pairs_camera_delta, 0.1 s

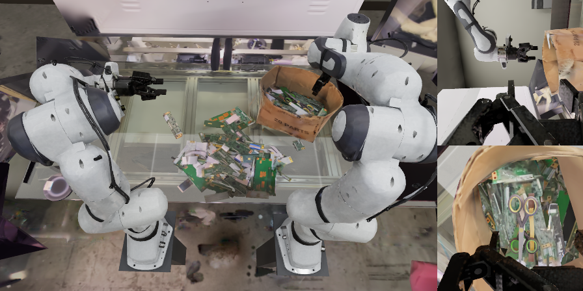R 433 -244 1117, 0 45 89, -66 67 -34, 88. L -209 -219 977, 100 2 -1, 0 46 89, 56. Camera 1129, 0 -46 -89

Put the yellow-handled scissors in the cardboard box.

R: position x=-1 y=-9 z=-16 rotation rx=-0.2 ry=-0.3 rz=+0.0 grip=-1 | L: position x=+0 y=+0 z=+0 grip=-1
